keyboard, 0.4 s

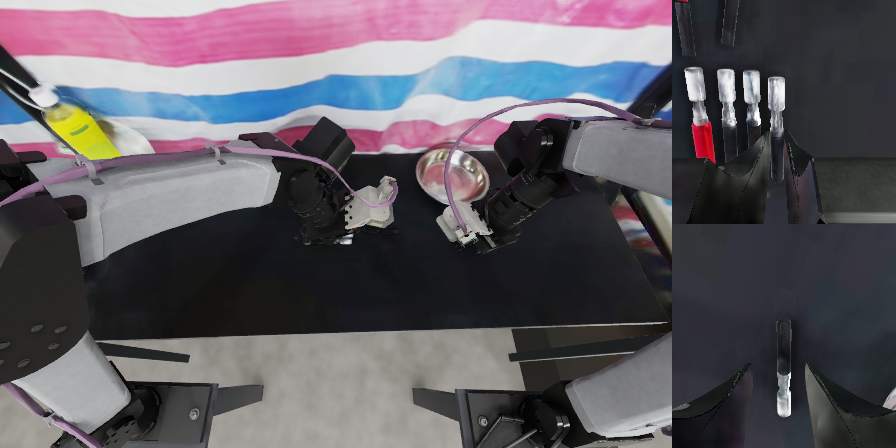R 261 529 233, -36 91 -18, -41 2 91, 39. L -15 524 239, 44 90 -2, -1 -1 -100, 10. Camera 551, -1 89 46, 100 1 0

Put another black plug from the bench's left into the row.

R> f1 s2 x1 L> e1 x10
